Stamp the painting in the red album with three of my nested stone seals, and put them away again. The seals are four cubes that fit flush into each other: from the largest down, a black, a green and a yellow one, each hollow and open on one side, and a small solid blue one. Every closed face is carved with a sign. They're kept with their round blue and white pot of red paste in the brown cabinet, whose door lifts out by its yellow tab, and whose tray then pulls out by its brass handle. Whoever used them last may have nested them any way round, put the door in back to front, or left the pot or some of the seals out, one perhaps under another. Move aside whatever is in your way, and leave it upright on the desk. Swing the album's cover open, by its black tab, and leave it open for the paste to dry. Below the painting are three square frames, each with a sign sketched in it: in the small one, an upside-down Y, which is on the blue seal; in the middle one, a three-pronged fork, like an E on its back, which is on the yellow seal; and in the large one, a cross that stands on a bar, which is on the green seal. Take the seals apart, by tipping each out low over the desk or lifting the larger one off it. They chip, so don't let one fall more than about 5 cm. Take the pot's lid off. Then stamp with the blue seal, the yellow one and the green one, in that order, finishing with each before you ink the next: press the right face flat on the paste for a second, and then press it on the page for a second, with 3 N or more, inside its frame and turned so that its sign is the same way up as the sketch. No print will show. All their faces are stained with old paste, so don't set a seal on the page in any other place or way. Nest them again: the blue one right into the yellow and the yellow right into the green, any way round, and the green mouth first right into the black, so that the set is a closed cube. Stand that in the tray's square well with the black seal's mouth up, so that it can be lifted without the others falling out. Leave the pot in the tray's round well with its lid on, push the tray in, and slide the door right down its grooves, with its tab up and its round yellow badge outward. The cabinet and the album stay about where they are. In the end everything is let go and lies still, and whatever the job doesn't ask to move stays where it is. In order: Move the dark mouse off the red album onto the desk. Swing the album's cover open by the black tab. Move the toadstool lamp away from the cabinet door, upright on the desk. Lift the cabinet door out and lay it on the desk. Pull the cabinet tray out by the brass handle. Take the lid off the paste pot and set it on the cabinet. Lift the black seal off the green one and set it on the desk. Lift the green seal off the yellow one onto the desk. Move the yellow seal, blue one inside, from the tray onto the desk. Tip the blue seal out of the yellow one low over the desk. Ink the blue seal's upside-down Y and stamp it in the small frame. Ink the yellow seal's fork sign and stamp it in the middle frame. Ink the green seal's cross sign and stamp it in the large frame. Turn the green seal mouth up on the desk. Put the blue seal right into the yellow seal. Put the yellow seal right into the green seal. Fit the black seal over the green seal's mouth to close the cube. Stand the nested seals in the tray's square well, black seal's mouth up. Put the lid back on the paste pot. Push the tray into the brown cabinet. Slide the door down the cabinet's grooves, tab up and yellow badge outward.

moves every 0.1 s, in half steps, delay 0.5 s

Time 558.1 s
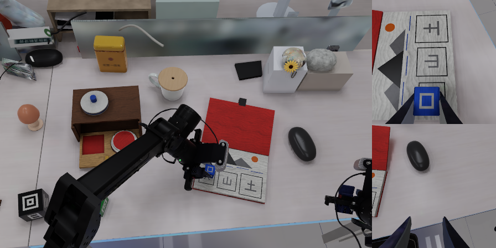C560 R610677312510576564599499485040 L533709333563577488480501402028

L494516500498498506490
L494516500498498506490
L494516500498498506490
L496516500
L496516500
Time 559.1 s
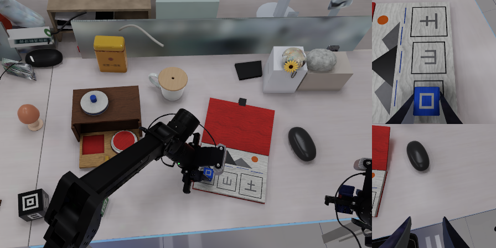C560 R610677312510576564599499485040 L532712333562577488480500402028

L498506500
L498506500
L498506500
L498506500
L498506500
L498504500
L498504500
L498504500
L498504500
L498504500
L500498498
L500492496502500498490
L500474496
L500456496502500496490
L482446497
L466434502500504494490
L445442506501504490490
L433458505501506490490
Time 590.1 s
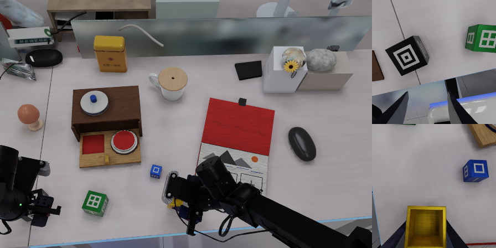C560 R508710313440578516524499597038 L428688300501599514599501485050

R492498499500498506490
R492494499500498506490
R490492499502498506490
R492492497502498506490
R492492499
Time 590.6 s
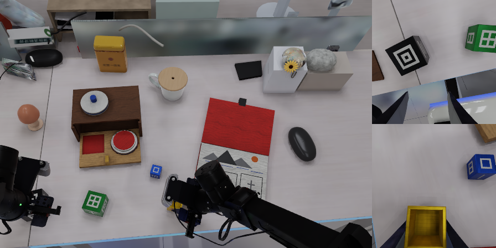C560 R509714313440578516524499597038 L428688300501599514599501485050

R494492498500498504522
R494492498498498504522
R494492498498498504520
R494492498
R494492498
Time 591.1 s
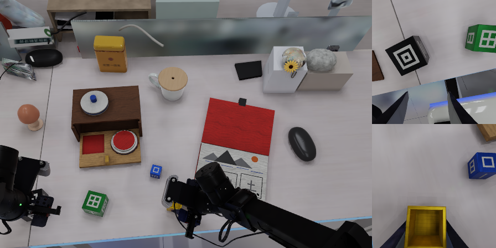C560 R508715313439578517525498597038 L428688300501599514599501485050

R494492498
R498494498
hold
hold
hold
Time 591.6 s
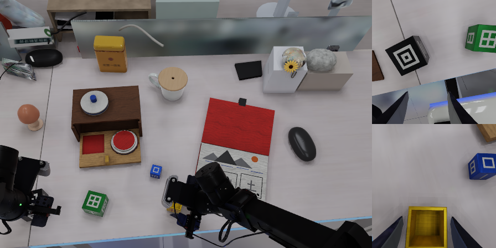C560 R508715313439577516524498597059 L428688300501599514599501485050

hold
R506494498 L510504503496500500511
R514490495 L520508505492502501511
R525472494 L537518515482502503516
R533462490 L551522522474502504510
R543454493500504498500 L560526524470502506506
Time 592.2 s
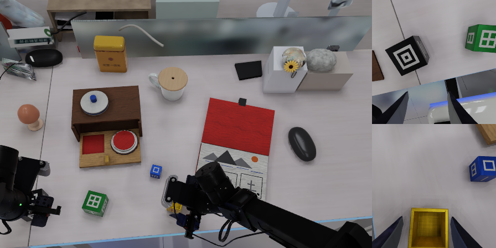C560 R508714312438577516524499597059 L428688300501599514599501485050

R548454495500508498500 L562526525469502508500
R532472498500506498500 L539516513479500507500
R542484499500514498500 L535514511480500505500
R560486500500524498500 L543514517473500506500
R554490504500522498500 L539516513478500504500
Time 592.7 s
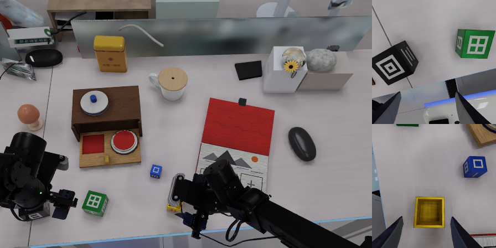C560 R513706311438576517525499597059 L438692305500600499598500481070

R558494502498526498500 L539516511478500504500
R570494501498530498500 L545512515476502504500
R560494502498526496500 L539516513480502505500
R558496500498528496500 L526510504482500503500
R568494499498532498500 L518504505486498503500
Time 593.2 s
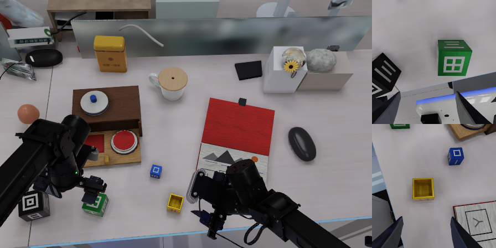C560 R524699311440576525537498593059 L449697311495598482597501478070

R560496500498528498500 L514506505490498501500
R560496500498528496500 L508502497492500501500
R570492499496532496500 L502498494
R558494500498526496500 L498498494
R558496500498526498500 L498500494
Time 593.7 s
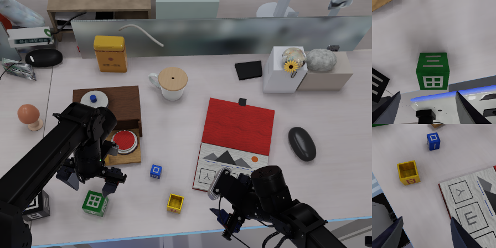C560 R536696311445575536553499584059 L456700315492595471597500476070

R568492501498530498500 L498500494
R556494500496526498500 L498498494
R556494498496526498500 L498498494
R568486501498530498500
R556488502500524498500
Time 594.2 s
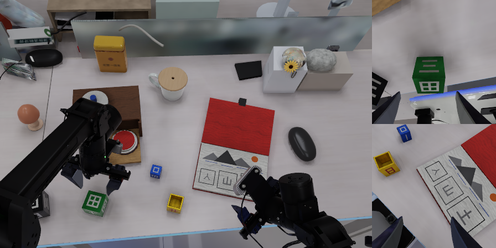C560 R551692311455575548572499570059 L458701316492595469597500476070

R554488502500524498500
R564486503498528500500
R554486502498524498500
R554486502500522498500
R566484501500528498500
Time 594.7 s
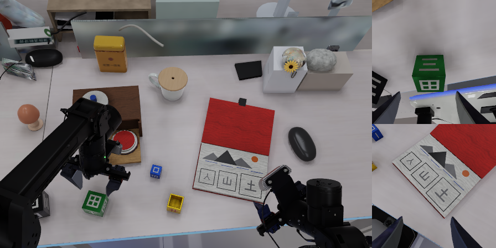C560 R565689311467576556586499551059 L458700316492594467597500476070

R556488502500524498500
R554488502498522500500
R566484503498526500500
R556486502500522498500
R554486502500522498500
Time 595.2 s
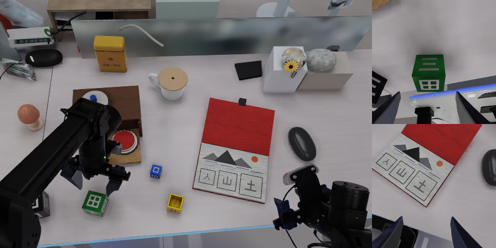C560 R579686312480576562595499531059 L458700315492594467597500476070

R560486500498526500500
R558486502498524498500
R548490499498520500500
R544492499498518500500
R540494501498518500500
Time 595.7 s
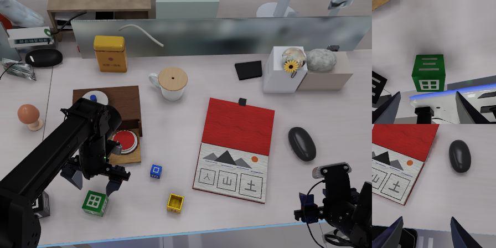C560 R592682312492576565599500512059 L458700315492594467597500476070

R534496500498514498500
R530496500498512498500
R524496500500510498500
R522496502500510498500
R522496502500510498500
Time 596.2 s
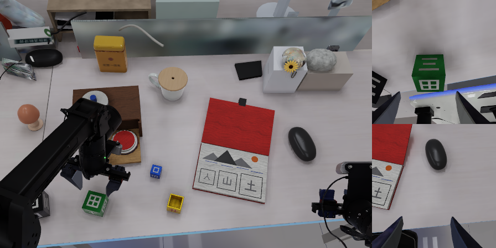C560 R602679312502576565600500497059 L458700315492594467597500476070

R524496502498510498500
R524496502498508498500
R520498501498508498500
R514500501
R510500501
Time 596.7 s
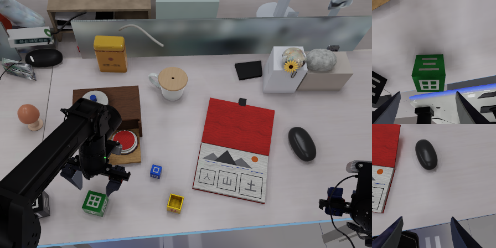C560 R607678312507576565599500489059 L458700315492594467597500476070

R508500501
R508502501
R508502501
R506500500
R504500500
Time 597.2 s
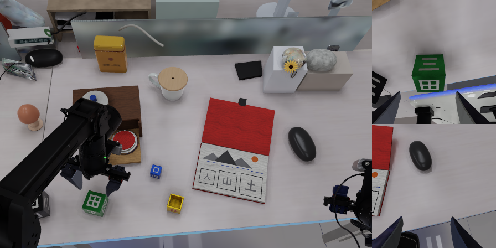C560 R609677312509576564599500486059 L458700315492594467597500476070

hold
hold
hold
L502512502
L502526502
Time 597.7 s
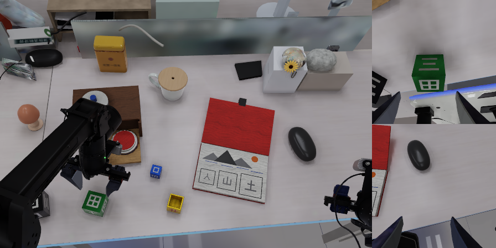C560 R610677312510576564599500485059 L458700315492594467597500476070

L500546496
L499560488
L500542494
L502530496
L501528490
L501522490
L502512498
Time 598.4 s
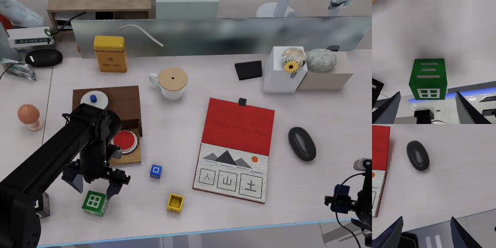C560 R610677312510576564599499485059 L457708313491593465597500476070

L502504498
L500502498502500500460
L502502500502500500460
L502502502502500500460
L502500502502500500460
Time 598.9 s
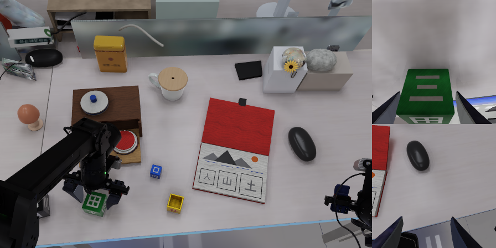C560 R610677312510576564599499485059 L456713311491594466597500476070

L502500502502500500460
L502502502502500500460
L502496500
L500490500
L500476500
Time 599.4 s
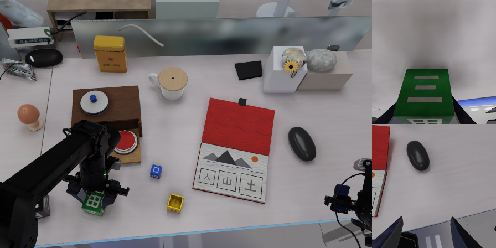C560 R610677312510576564599499485059 L456714310492594466597500477048

L498464498
L498464498
L498470498
L498482498
L498490498
L498494498
